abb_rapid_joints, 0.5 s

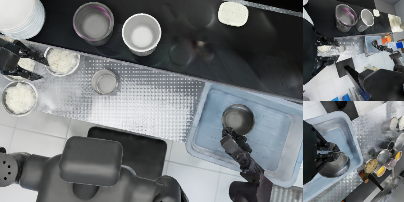R joints 66 -42 -47 -122 -5 7 45, 254 -463 194, 51 24 -83, 77 -57 30, 8. L joints -95 87 -56 -129 42 38 -94, 305 240 556, -4 -50 -86, -97 24 -10, 35. Camera 198 -137 1509, 9 1 -100, 21 -98 0
T_ROB_R: MoveAbsJ [66.1,-42.2,-46.7,-121.8,-5.2,7.4,45.5], vmax, fine, tool0;
T_ROB_R: g_MoveTo 8.3;
T_ROB_L: MoveAbsJ [-94.9,86.9,-55.6,-129.0,42.0,37.6,-94.2], vmax, fine, tool0;
T_ROB_L: g_MoveTo 35.4;

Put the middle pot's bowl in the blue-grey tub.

T_ROB_R: MoveAbsJ [48.9,-49.0,-30.2,-96.0,-7.2,4.7,36.3], vmax, fine, tool0;
T_ROB_R: g_MoveTo 0.0;
T_ROB_L: g_MoveTo 35.7;
